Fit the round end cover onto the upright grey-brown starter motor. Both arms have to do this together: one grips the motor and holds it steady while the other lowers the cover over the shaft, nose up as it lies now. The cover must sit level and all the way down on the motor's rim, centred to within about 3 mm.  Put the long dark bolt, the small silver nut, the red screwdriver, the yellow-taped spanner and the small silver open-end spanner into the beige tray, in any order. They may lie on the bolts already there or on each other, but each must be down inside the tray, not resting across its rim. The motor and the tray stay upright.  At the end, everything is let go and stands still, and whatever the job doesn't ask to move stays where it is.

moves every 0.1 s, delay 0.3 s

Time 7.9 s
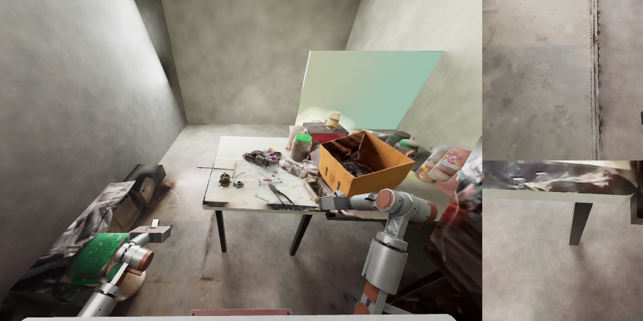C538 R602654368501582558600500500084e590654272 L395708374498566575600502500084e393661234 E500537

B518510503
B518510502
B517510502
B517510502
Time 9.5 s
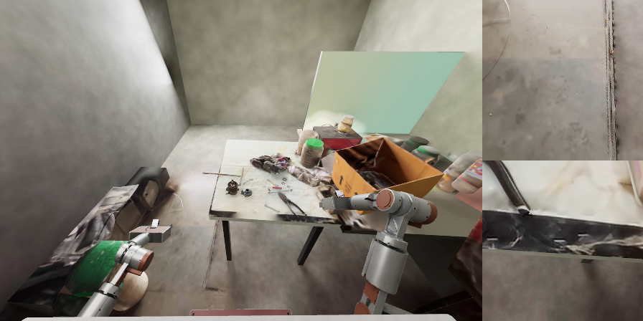C538 R600653367500582558600500500084e588652271 L393706372498566575600502501084e391660233 E500537

B518510502
B518510503
B518510503
B518510502
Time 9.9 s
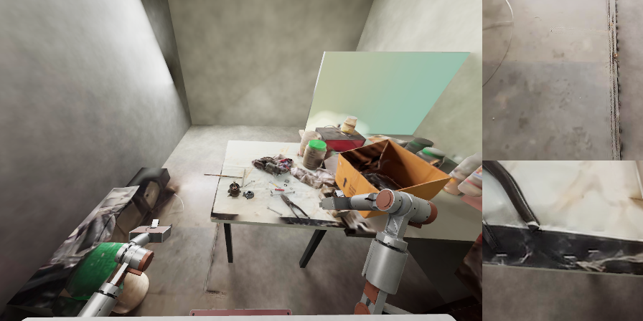C538 R598654366502582558600500498084e584653271 L392707377500566575600502498084e386661237 E500537

B517510502
B517510502
B517510502
B517510502
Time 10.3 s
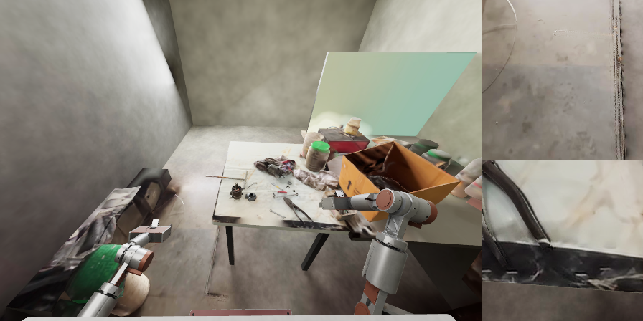C538 R600653366501582558600500499084e587652270 L393706374499566575600502500084e390660234 E500537

B518510502
B518510502
B518510503
B517510503
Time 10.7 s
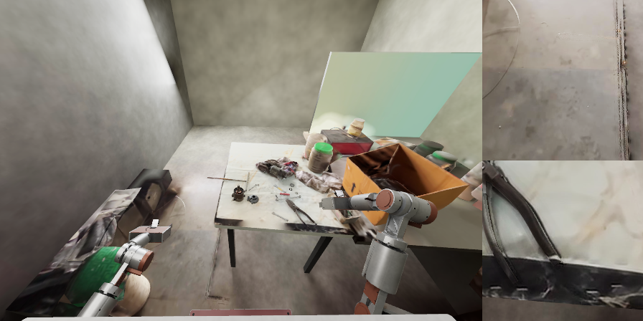C537 R600653368501582558600500499084e587653273 L393707375498566575600502500084e390660236 E500537

B517510503
B517510502
B517510502
B518509502
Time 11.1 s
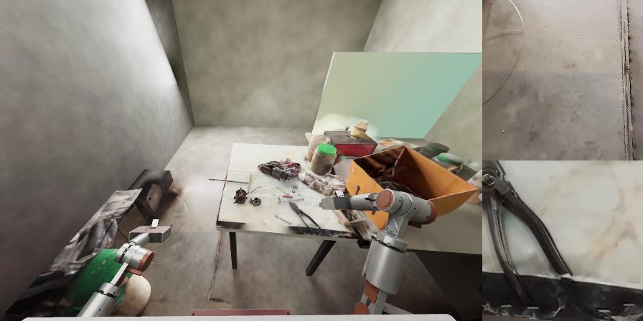C537 R599650368502582558600500498084e585650272 L393704378500566575600502499084e387657239 E500537

B518509502
B518509502
B518510502
B517510502
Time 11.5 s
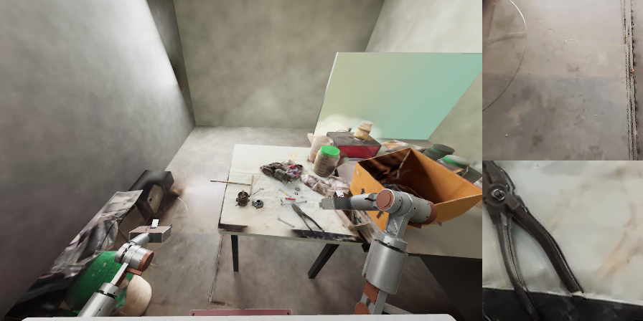C537 R602652368501582558600500499084e589651272 L395705375498566575600502500084e392659235 E500537

B517510502
B517510503
B517510503
B518510502
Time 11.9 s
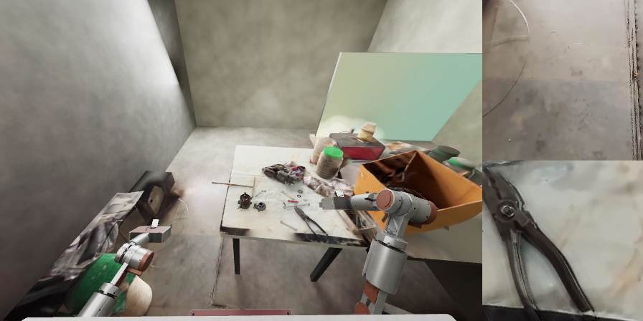C537 R598651368501582558600500499084e585651272 L391705377499566575600502499084e387658237 E500537

B518510502
B518510502
B517510503
B517510503
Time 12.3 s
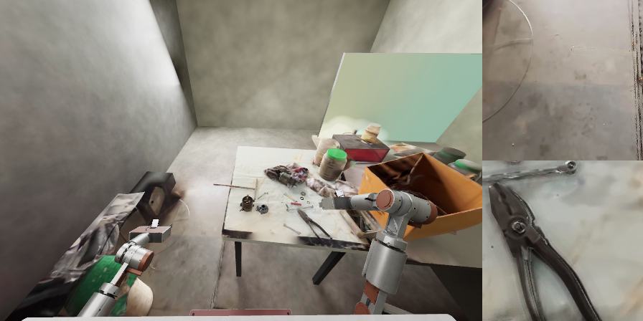C537 R598652368501582558600500499084e585651272 L391705375499566575600502500084e388659236 E500537

B517510502
B517510502
B518510502
B518510502
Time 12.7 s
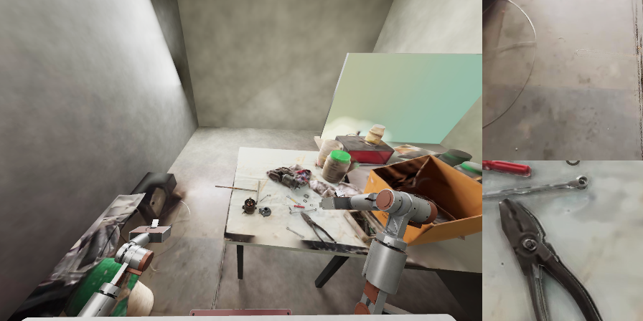C538 R601653367501582558600500500084e589653271 L394707373498566575600502500084e391660234 E500537

B518509502
B518509502
B517509502
B517510503
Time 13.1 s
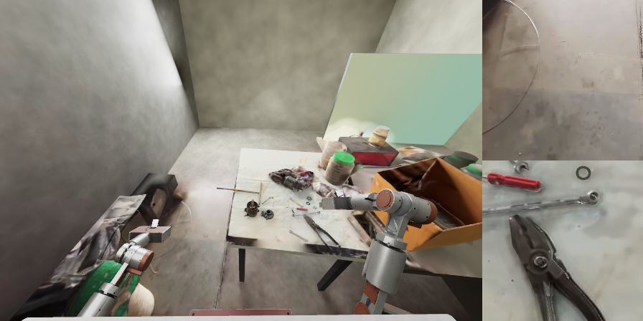C538 R600654368501582558600500499084e587654272 L393708376499566575600502500084e390661236 E500537

B517510503
B517510502
B518510502
B518510502
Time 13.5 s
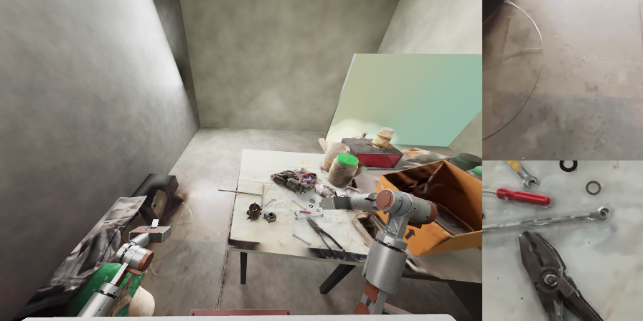C537 R602653367501582558600500499084e589653272 L395707375499566575600502500084e392660235 E500537

B518510502
B518510502
B517510503
B517510503
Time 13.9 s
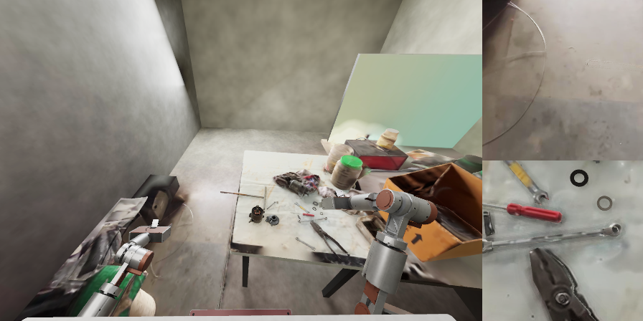C538 R597652367501582558600500499084e584652272 L390706375499566575600502500084e387659236 E500537

B517510502
B517510502
B518510502
B518509502
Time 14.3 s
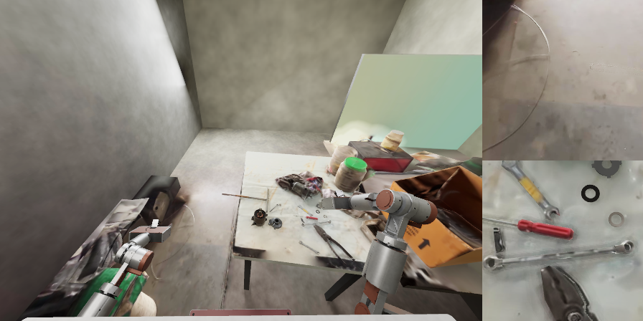C536 R601649369501582558600500498084e588648273 L395702378499566575600502499084e391656238 E500537

B518509503
B517509502
B517510502
B517510502
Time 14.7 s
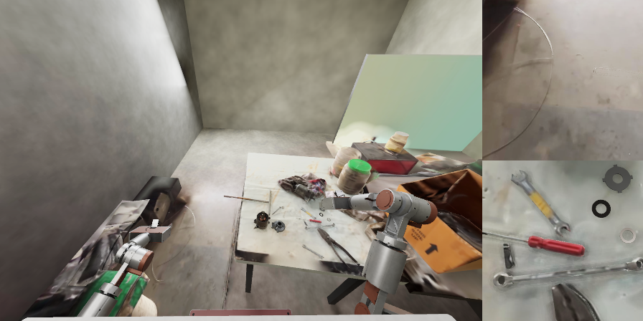C537 R600651368501582558600500499084e587651272 L394704376499566575600502500084e390658236 E500537

B517510503
B518510503
B518510502
B518510502
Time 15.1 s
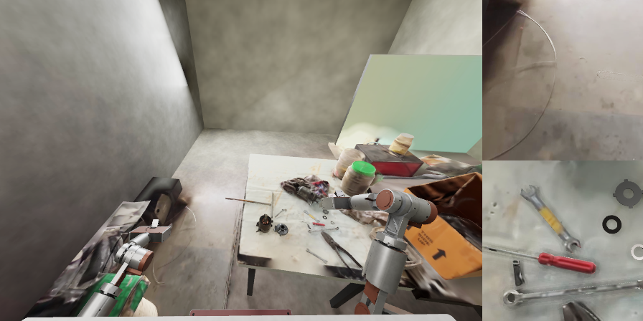C538 R599653366501582558600500500084e587653270 L393707372498566575600502501084e390660233 E500537

B518510502
B517510502
B517510503
B517510503
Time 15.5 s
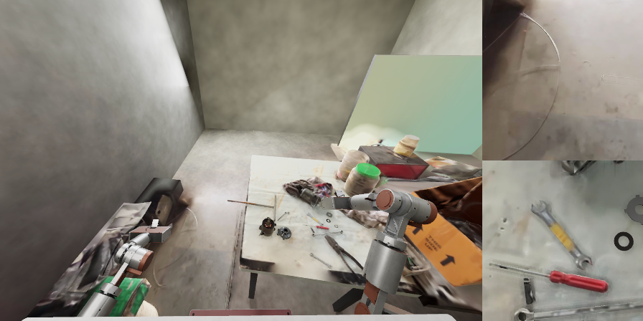C537 R602652369501582558600500499084e589651273 L395705376498566575600502500084e392659236 E500537

B517509502
B518509502
B518509502
B518510502
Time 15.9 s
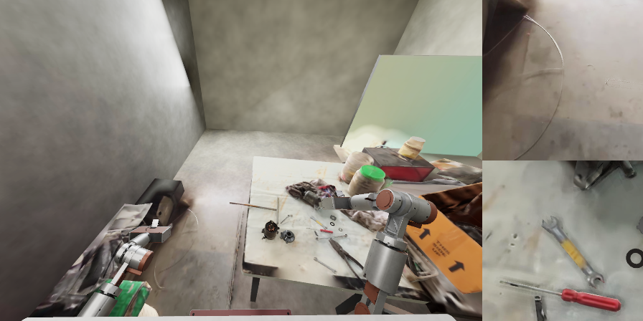C537 R603655369501582558600500499084e590654274 L397708378499566575600502499084e393662238 E500537

B517510502
B517510502
B513507502
B509505501
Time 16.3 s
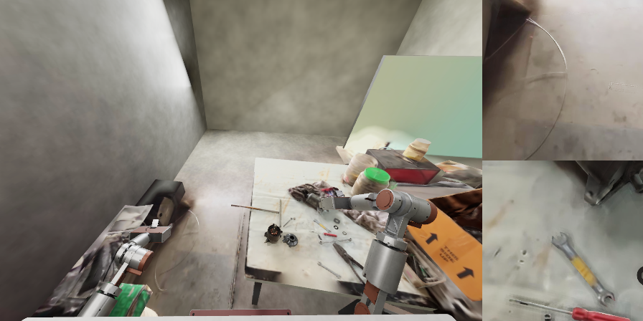C537 R602653368501582558600500499084e589653272 L395707377499566575600502499084e391660237 E500537

B505503501
hold
hold
hold
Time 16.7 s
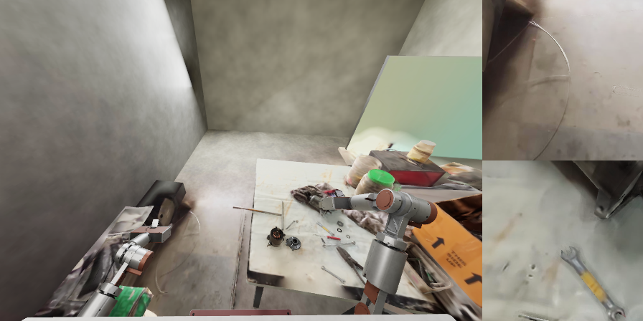C537 R598655367501582558600500499084e585654271 L392708375499566575600502499084e388662236 E500537

hold
R496501500498503501471
R492503501497506501471
R483507504494512502489
R476511505492518504500
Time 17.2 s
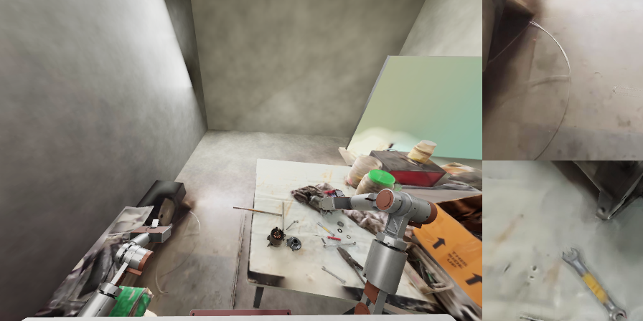C537 R598655367501582557600500498075e584654272 L392708375499566575600502499084e388662236 E500537

R468512507490522505500
R464514507488525505500e472482523
R462513508488526505500e479480525
R464513507488525505500
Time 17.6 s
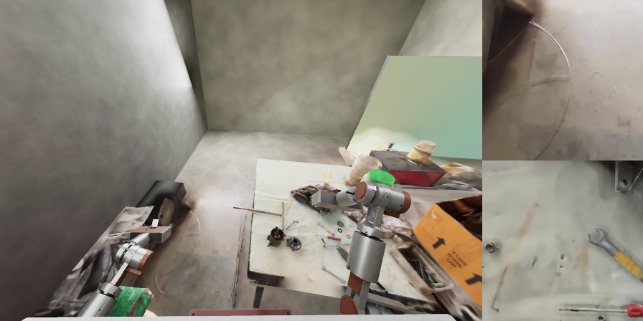C537 R592658368508586550598503480057e576651275 L392708375499566575600502499084e388662236 E500537

R467513507489524505500
R468513507489523504500e489477525
R479517505493514503500e505491516
R491521503498504501500
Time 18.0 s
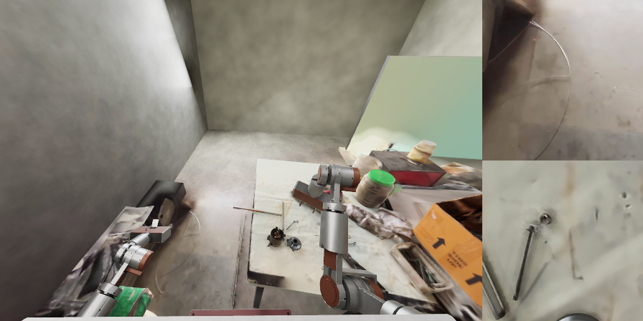C537 R574666371516596525578503438057e563641286 L391708375499566575600502500084e388662236 E500537

R497518500
R499512500
R500506500e512504502
Re512503503
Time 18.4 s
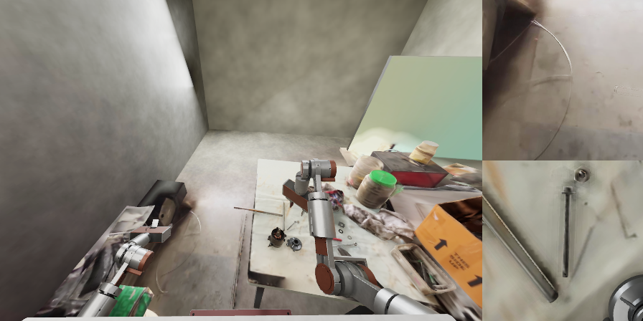C537 R566673373516598514566500425057e561637291 L391708375499566575600502500084e388662236 E500537

hold
hold
hold
hold
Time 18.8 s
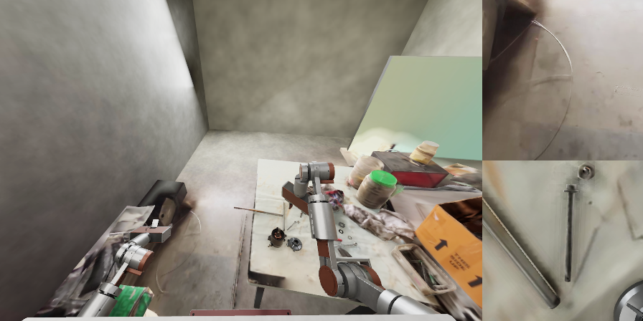C537 R566676373515598514566500425057e564639291 L392708375499566575600502499084e388662236 E500537

hold
R499506499498501501470
R499511498497501503470
R499522496496501506488
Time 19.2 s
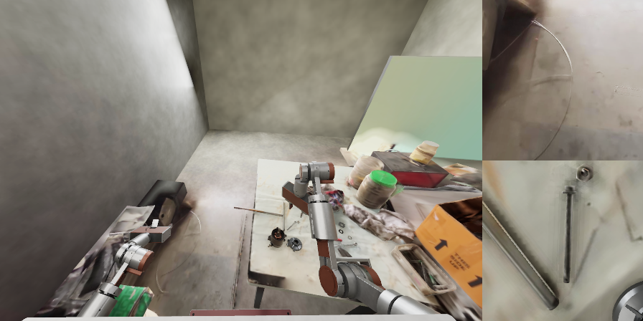C537 R566676373516598514566500425057e564639291 L392708375499566575600502499084e388662236 E500537

R498532495494502508500e518506502
R498534494493502508500e520505504
R500533494493501508500
R500527497496501505500
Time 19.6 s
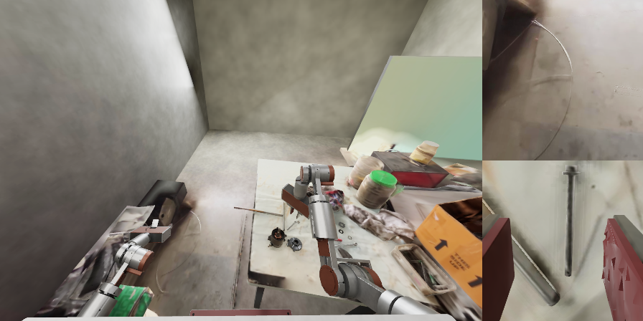C537 R564683372509599508565500424028e565639291 L392708375499566575600502499084e388662236 E500537

R500522498498501502500
R500516499
R501512500
R501508500e510503500
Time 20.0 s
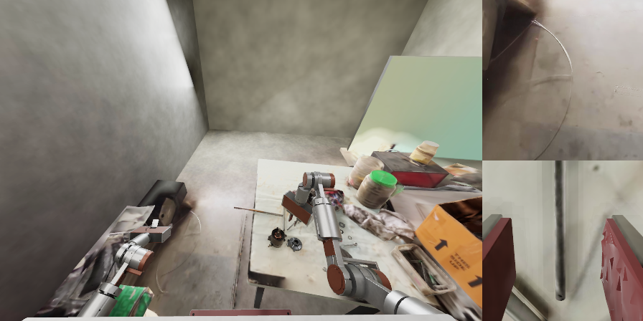C537 R564696370500600500563500422028e571640291 L392708375499566575600502499084e388662236 E500537

R500505500e510503500
R501504500
R500503500
R500502500500500500473
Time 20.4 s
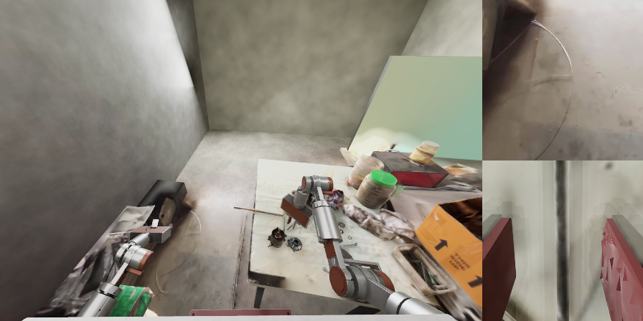C537 R564701370499600500563500422028e572641291 L392708375499566575600502499084e388662236 E500537

R500501500500500500473
R500500500500500500492
R500500500500500500492
R500500500500500500492
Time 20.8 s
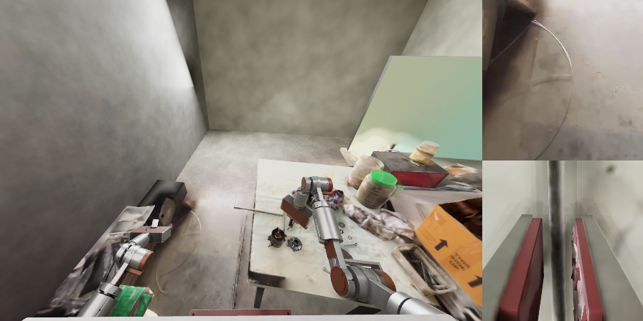C537 R564701370499600499563500422009e573642291 L392708375499566575600502499084e388662236 E500537

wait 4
R501493500
R500486500
R501470500
R502456499
R522463489500498498492
R542473480499497497492
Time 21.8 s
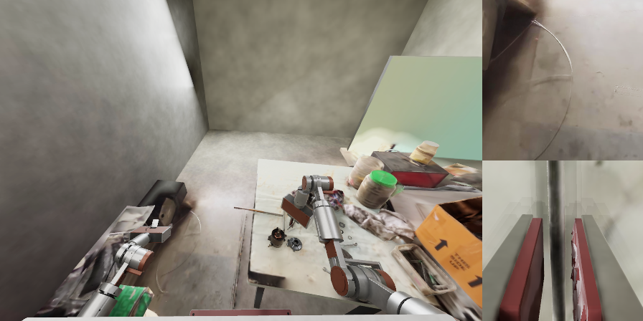C537 R564698369499600499563500422009e574642291 L392708375499566575600502499084e388662236 E500537

R552486475498495495492e535513493
R556496473497493493492e539515489
R558499473497492492492
R557499473497491491492
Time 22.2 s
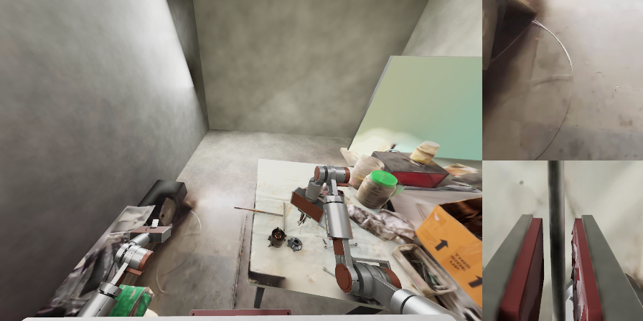C537 R576683364503600498566497425009e579642292 L392708375499566575600502499084e388662236 E500537

R557499472496490490492
R558498472495489489492
R558498472495487488492
R557498472495487488492
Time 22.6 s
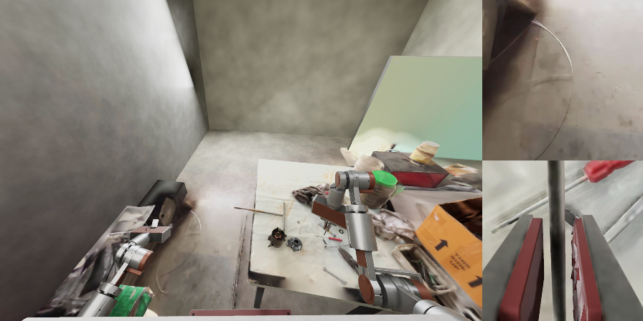C537 R601682353516599495575485435009e596648286 L392708375499566575600502499084e388662236 E500537

R557498472495486487492
R558498472494485487492
R558498472494485486492
R558497473494484485492e540500462
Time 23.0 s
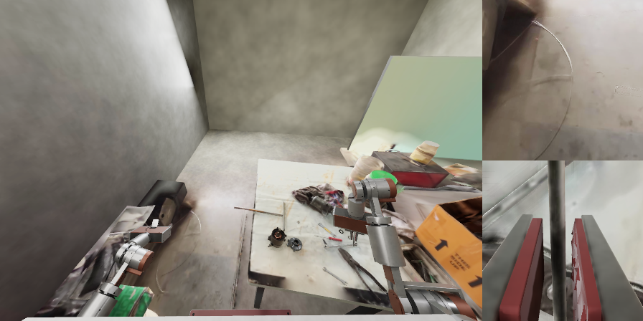C537 R625681341535594493582466453009e615651277 L392708375499566575600502499084e388662236 E500537

R558497472494483484492e540497457
R557498472494483484492
R555498473493483485492
R551498475494484485492
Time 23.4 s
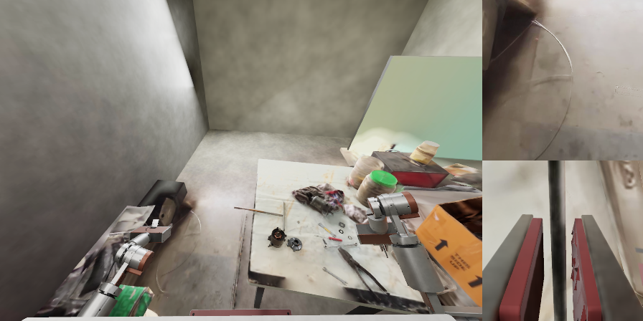C537 R650680329555583497581445478009e633650262 L392708375499566575600502499084e388662236 E500537

R542506483496489489492
R534514490497494494492
R527519497499497498492
R523523500
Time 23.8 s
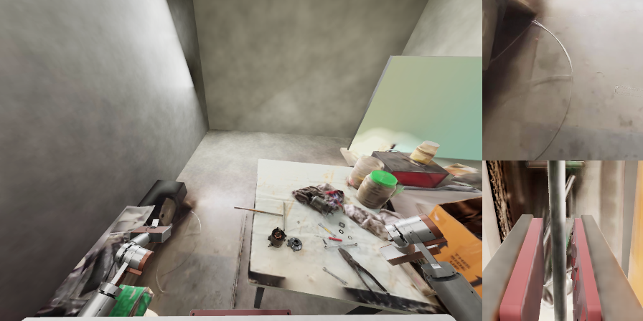C537 R671679320571570505570429500009e650646244 L392708375499566575600502499084e388662236 E500537

R517519501
R512513501
R508510501
R507508500
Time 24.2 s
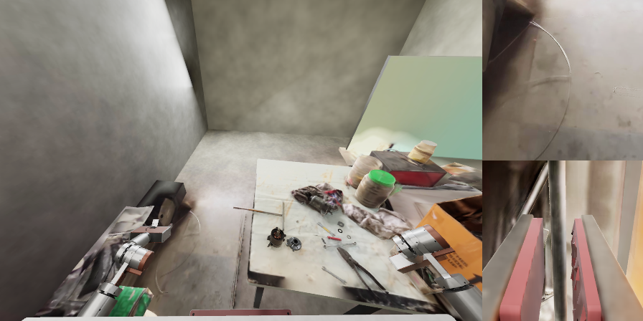C537 R684688318574567508566425506009e655642236 L392708375499566575600502499084e388662236 E500537

R504504500500500500514
R500500500500500500511
hold
hold
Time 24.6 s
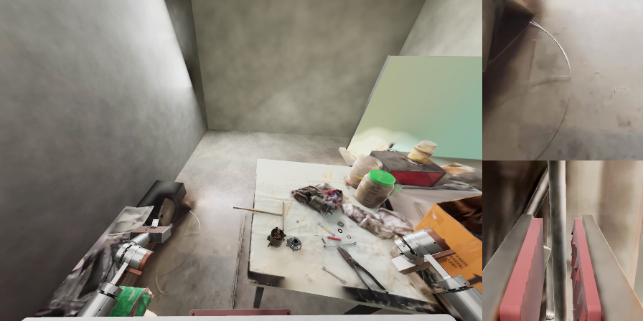C537 R687692318574567508566425506012e656642235 L392708375499566575600502499084e388662236 E500537

hold
hold
hold
R496495500
